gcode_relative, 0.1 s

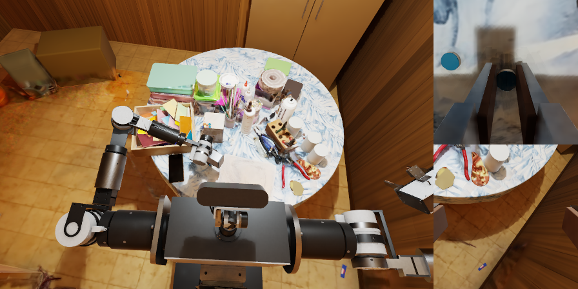R 182 -540 471, 57 -1 -82, 48 -81 35, 74. L 393 74 28, 7 -4 -100, -49 -87 0, 12. Camera -110 37 1150, 49 1 -87, 4 -100 2

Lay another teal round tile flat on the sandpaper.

T2 G91 G1 X-9.3 Y-37.1 Z-0.4 A0.0 B0.0 C0.0 S7.3
